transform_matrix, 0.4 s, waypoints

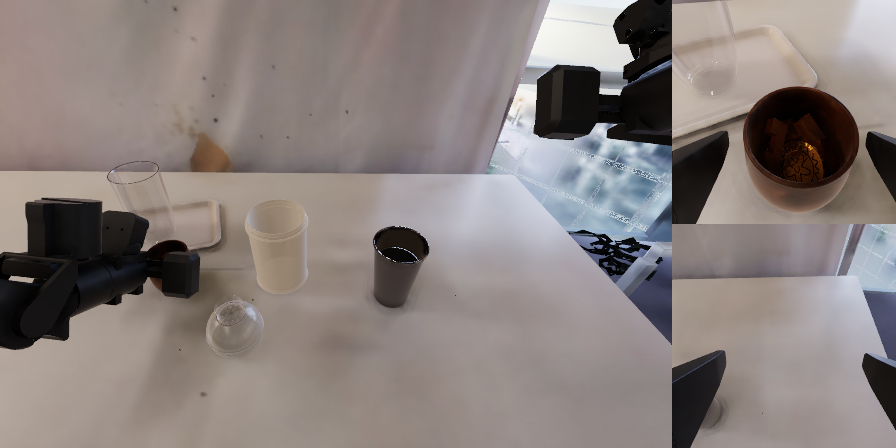R 356 -303 322, 78 1 -62, 0 -100 -3, 86. L 374 259 74, 83 -9 -55, -11 -99 -1, 86. Camera -2 -14 461, 78 -2 -63, 0 -100 3
right matrix: 0.620 -0.005 0.785 0.356 -0.024 -1.000 0.013 -0.303 0.784 -0.027 -0.620 0.322; gripper: 0.086
left matrix: 0.546 -0.110 0.831 0.374 -0.065 -0.994 -0.089 0.259 0.835 -0.005 -0.550 0.074; gripper: 0.086

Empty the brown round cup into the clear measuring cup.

left matrix: 0.550 -0.114 0.828 0.381 -0.066 -0.994 -0.092 0.258 0.833 -0.004 -0.554 0.051
